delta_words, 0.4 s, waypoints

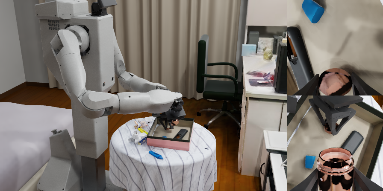R 171 752 1658, 2 79 61, 96 -18 21, 46. L 152 852 1767, 15 88 -45, -65 43 62, 45. Camera 888, 0 34 94, 100 0 0

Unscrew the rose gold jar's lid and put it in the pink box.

R away 1 cw 1 close 45 L cw 1 open 15
